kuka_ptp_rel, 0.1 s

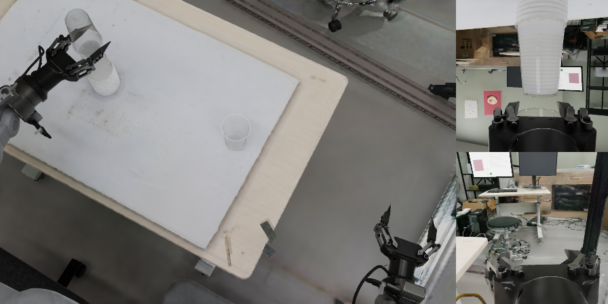R joints -77 81 33 114 7 -24 -7, 535 -214 147, 95 13 -28, 14 -99 0, 88. L joints 70 -20 -18 -66 100 27 -38, 555 575 220, 96 -27 -2, 27 96 0, 63. Camera 120 10 1271, 29 16 -94, 47 -88 0

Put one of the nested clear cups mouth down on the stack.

L: PTP_REL {A1 -1.69, A2 -1.71, A3 1.03, A4 1.99, A5 1.19, A6 0.48, A7 -0.91}
L: GRIP(60.9)
